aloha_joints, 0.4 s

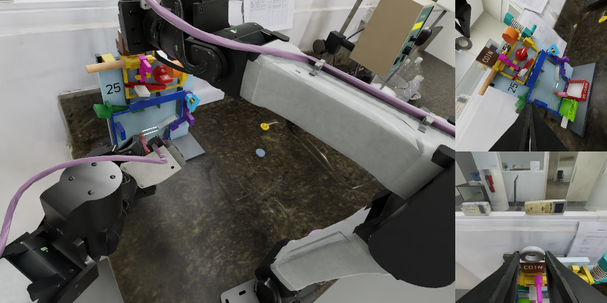R joints 24 79 76 -11 12 3, 423 -78 400, 95 20 -23, 20 -98 -1, 31. L joints -55 74 29 38 -29 52, 286 -37 244, 90 -43 -11, -33 -48 -81, 0. Camera -34 6 597, 54 -41 -74, -41 -89 20
[-0.964, 1.293, 0.507, 0.657, -0.509, 0.899, 0.00, 0.426, 1.375, 1.326, -0.189, 0.216, 0.060, 0.35]

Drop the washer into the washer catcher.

[-0.964, 1.293, 0.507, 0.657, -0.509, 0.899, 0.00, 0.414, 1.421, 1.313, -0.131, 0.197, 0.052, 0.00]
